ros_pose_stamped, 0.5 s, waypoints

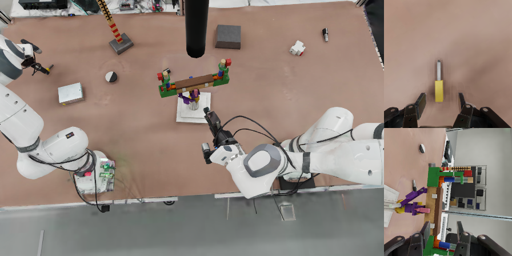R 115 -64 386, 90 36 -25, 21 14 97, 44. L 576 865 33, 10 -8 -99, -54 -84 1, 52. Camera -177 11 1164, 29 -1 -96, -6 -100 0
right_pose: {position: {x: 0.1148, y: -0.0638, z: 0.3859}, orientation: {x: 0.426, y: 0.666, z: 0.498, w: 0.356}}
right_gripper: {position: 0.0438}
left_pose: {position: {x: 0.5765, y: 0.8654, z: 0.0328}, orientation: {x: 0.957, y: -0.283, z: 0.062, w: 0.023}}
left_gripper: {position: 0.0524}

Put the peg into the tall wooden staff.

right_pose: {position: {x: 0.1148, y: -0.0639, z: 0.3858}, orientation: {x: 0.427, y: 0.666, z: 0.496, w: 0.357}}
right_gripper: {position: 0.0440}
left_pose: {position: {x: 0.5845, y: 0.8679, z: 0.0177}, orientation: {x: 0.957, y: -0.280, z: 0.070, w: 0.019}}
left_gripper: {position: 0.0523}
